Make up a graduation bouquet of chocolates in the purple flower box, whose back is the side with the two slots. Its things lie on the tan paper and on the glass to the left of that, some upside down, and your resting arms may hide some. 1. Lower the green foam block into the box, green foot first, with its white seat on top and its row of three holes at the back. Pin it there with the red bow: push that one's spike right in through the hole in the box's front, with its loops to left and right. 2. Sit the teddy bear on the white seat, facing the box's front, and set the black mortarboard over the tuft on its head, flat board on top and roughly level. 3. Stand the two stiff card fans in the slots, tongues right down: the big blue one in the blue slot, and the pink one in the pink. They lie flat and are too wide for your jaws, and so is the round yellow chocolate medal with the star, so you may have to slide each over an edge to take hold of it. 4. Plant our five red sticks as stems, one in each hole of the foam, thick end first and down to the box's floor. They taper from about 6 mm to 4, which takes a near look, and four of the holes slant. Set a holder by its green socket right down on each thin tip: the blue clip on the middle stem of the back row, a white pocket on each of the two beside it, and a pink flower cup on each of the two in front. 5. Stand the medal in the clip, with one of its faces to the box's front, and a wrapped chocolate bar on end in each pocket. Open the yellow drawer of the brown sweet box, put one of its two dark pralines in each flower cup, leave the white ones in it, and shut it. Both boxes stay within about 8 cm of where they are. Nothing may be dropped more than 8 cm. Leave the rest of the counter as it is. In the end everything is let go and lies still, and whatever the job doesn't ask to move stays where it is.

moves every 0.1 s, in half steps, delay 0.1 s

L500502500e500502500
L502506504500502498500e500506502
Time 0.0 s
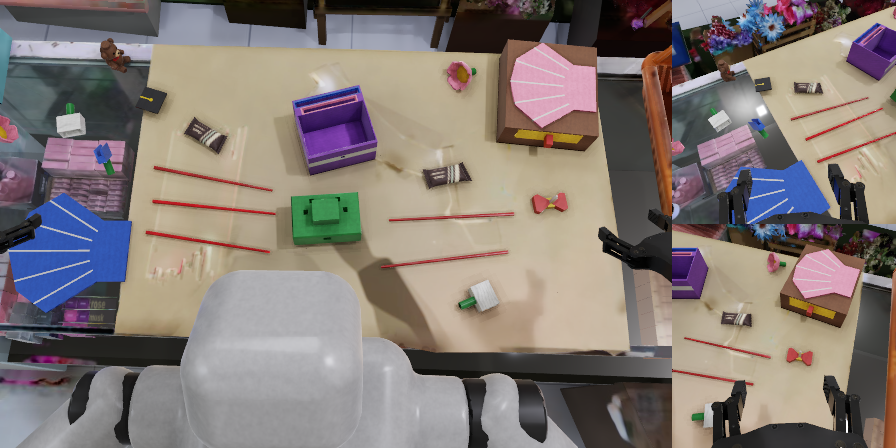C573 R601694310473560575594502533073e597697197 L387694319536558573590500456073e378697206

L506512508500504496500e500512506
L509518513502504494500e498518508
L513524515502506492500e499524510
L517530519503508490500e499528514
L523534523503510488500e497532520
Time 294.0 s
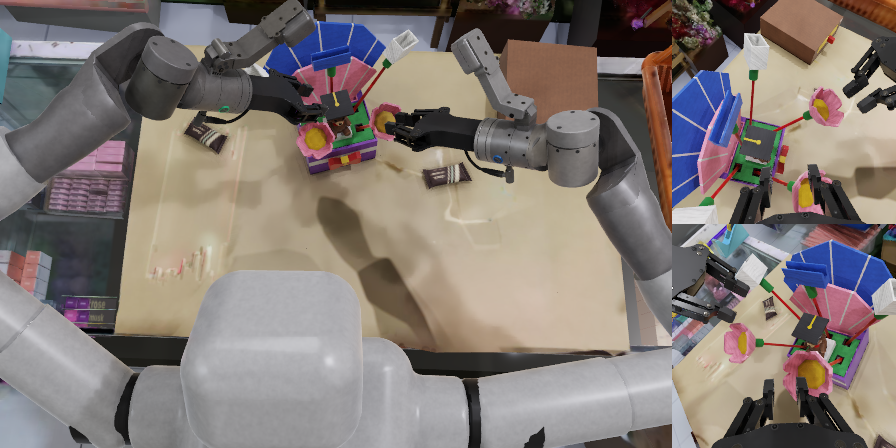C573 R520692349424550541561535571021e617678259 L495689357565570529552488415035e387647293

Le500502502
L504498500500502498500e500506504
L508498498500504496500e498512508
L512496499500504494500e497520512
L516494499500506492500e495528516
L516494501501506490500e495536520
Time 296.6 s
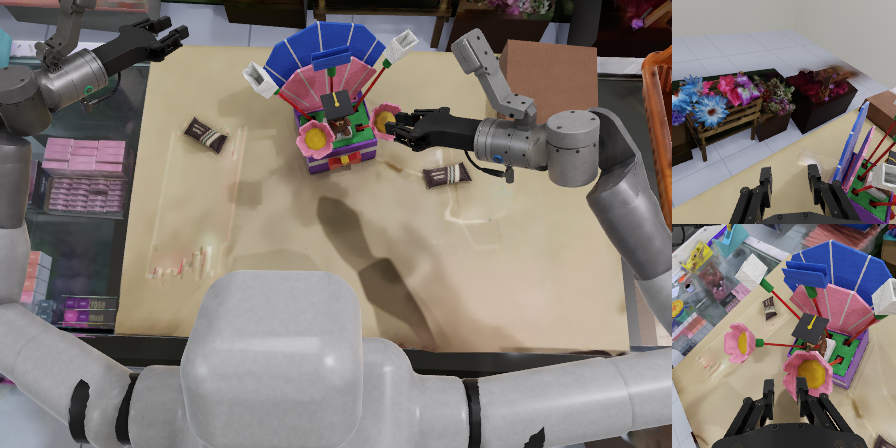C573 R520692349424550541561535571021e617678259 L431694394560533573580475445035e373710279

L320558498495462510500e484522433
L320558486493462512500e484514433
L325550475493464516500e485508437
L330544465493466518500e485502439
L340534457493468518500e487496443
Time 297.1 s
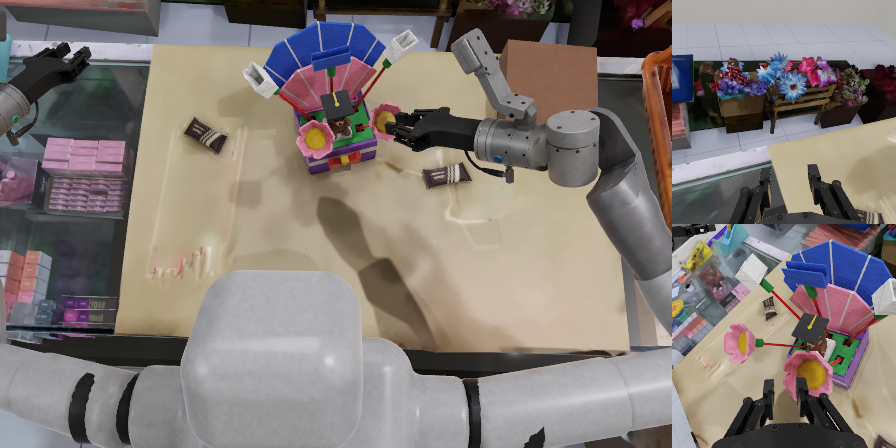C573 R520692349424550541561535571021e617678259 L387706390530541586595485474035e370714264

L348528454491470520500e487490447
L358518450491472520500e488488453
L371510447493474520500e490486455
L385502448493476518500e490484459
L399498450493480518500e492482466
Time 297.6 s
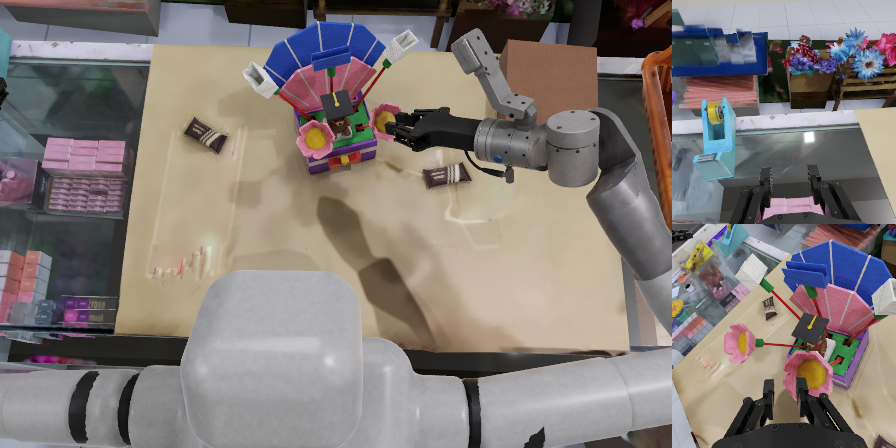C573 R520692349424550541561535571021e617678259 L352710378501550587600501499035e367711252

L410492455493482518500e494482470
L424490458495484516500e493484474
L436488465495486514500e495486478
L448488469495490512500e495486484
L461488476497492510500e497488488
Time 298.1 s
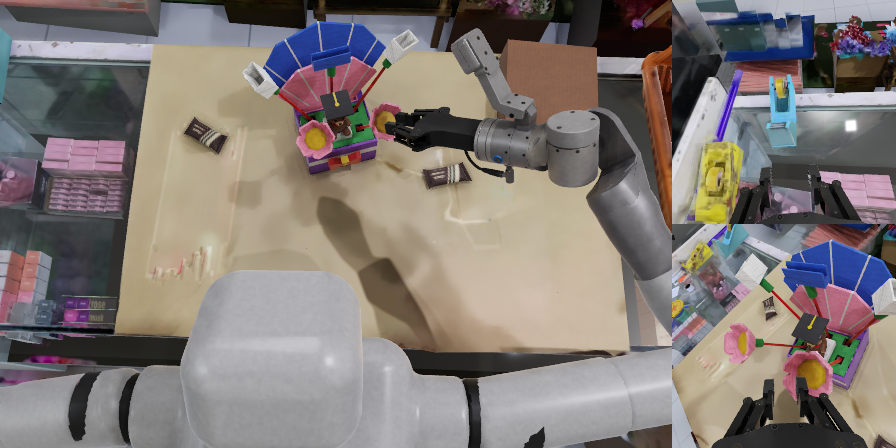C573 R520692349424550541561535571021e617678259 L333708369483552584598514511035e366708246

L473492483498494508500e499492490
L484496491e498494496
L496496498e498496498
hold
hold
